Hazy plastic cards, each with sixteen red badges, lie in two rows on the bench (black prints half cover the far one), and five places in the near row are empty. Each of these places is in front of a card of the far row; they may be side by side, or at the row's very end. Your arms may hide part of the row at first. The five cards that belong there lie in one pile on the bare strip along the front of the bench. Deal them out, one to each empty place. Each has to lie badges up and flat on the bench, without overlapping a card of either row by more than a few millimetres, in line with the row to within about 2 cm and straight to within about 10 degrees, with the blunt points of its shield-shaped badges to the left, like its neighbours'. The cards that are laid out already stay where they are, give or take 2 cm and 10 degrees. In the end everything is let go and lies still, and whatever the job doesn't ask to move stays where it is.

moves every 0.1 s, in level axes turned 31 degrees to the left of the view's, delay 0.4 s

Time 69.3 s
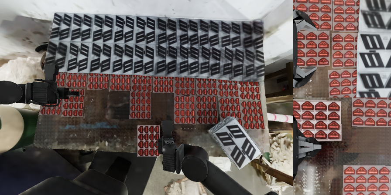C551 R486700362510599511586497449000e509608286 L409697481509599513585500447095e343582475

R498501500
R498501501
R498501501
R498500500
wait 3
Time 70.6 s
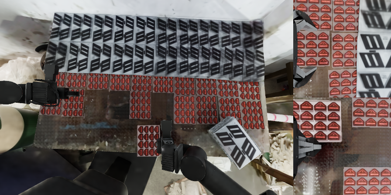C551 R485701362509599511586497449000e509610287 L409697481509599513585500447095e343582475

R481500513
R480500513
R480500513
R480500512
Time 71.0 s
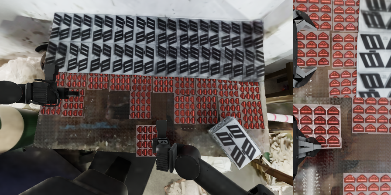C551 R480701365510599511586497449000e508613290 L409697481509599513585500447095e343582475

R480500512
R480501513
R480501513
R480501513
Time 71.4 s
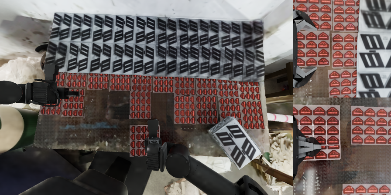C551 R473701371509599511586497449000e507618295 L409697481509599513585500447095e343582475

R480501512
R480501512e497509521
R480501512e498508522
R482500513
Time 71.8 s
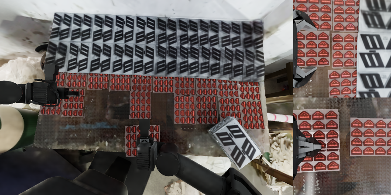C551 R465701376509599511586498449000e505623301 L409697481509599513585500447095e343582475

R482501513
R481501513
R483501510
R486501509e498503518
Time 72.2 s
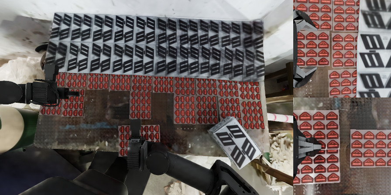C551 R457701381509599511586498449000e503627308 L409697481509599513585500447095e343582475

R493501505e502499513
R499500503
hold
hold
